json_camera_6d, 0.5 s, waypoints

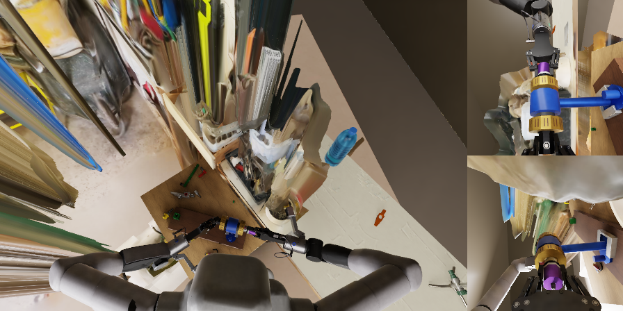R 70 302 1092, -96 -24 12, -4 57 82, 27. L -69 267 1107, 84 -47 27, -1 47 88, 24. Camera 1202, 1 -47 -88
{"right": {"position": [0.070, 0.302, 1.092], "rotation": [0.269, -0.787, 0.555, -0.035, 0.568, 0.822], "gripper": 0.027}, "left": {"position": [-0.069, 0.267, 1.107], "rotation": [0.543, 0.743, -0.391, -0.014, 0.473, 0.881], "gripper": 0.024}}

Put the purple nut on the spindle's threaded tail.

{"right": {"position": [0.072, 0.302, 1.093], "rotation": [0.270, -0.795, 0.543, -0.032, 0.556, 0.830], "gripper": 0.046}, "left": {"position": [-0.069, 0.268, 1.107], "rotation": [0.541, 0.744, -0.393, -0.011, 0.473, 0.881], "gripper": 0.000}}
